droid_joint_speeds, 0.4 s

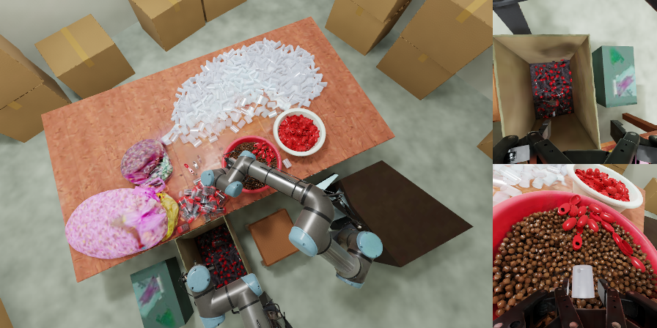R joints 107 -41 58 -86 -124 -82, 683 -119 88, -13 -63 -77, -94 -17 29, 48. L joints 73 -101 117 -107 -78 6, 438 370 217, 8 19 -98, 37 91 21, 87. Camera 419 96 1349, 22 -19 -96, -66 -75 0

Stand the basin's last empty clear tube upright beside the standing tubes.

[0.00, 0.00, 0.02, -0.02, 0.00, 0.00, 0.45, 0.00, 0.00, 0.00, 0.00, 0.00, 0.00, 0.00]
